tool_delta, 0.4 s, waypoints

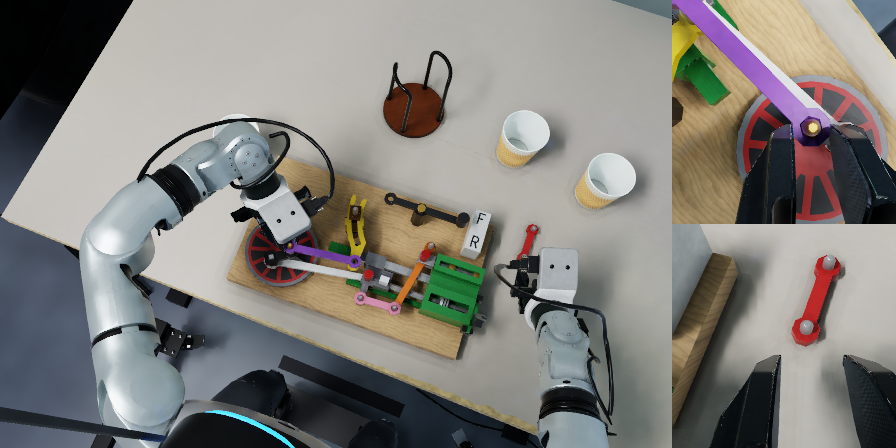R 289 896 236, 5 67 74, 100 -1 -6, 28. L -68 847 269, 27 85 -45, -85 -1 -53, 17. Camera 944, 0 94 33, 100 0 0

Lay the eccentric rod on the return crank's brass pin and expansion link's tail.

R500500500500500500499 L492501510500500499483
